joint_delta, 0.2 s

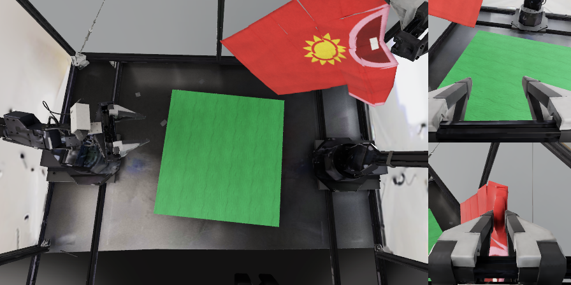R joints -24 -25 -35 -26 82 -7, 185 -251 639, 71 61 -34, 70 -63 34, 12. L joints -10 -60 54 40 35 -43, 35 203 317, 21 -91 -34, -97 -23 0, 60. Camera -148 14 962, 23 0 -97, 3 -100 1

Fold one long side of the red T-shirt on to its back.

R476522504523491483488
